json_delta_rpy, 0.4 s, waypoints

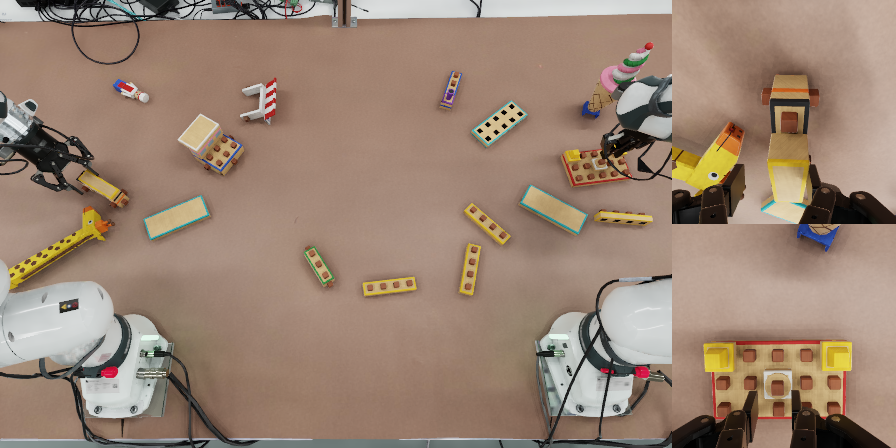R 458 -666 79, 2 1 -100, 14 -99 -1, 31. L 389 664 79, -26 -41 -88, 87 -50 -2, 56. Camera -89 23 1038, 35 1 -94, 0 -100 -1

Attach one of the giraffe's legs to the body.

{"right": {"position": {"x": -0.1, "y": 0.1, "z": -0.1}, "rotation": {"roll": -0.5, "pitch": 0.5, "yaw": 0.1}}, "left": {"position": {"x": 6.0, "y": -10.0, "z": -18.0}, "rotation": {"roll": -2.0, "pitch": 0.0, "yaw": 0.6}}}
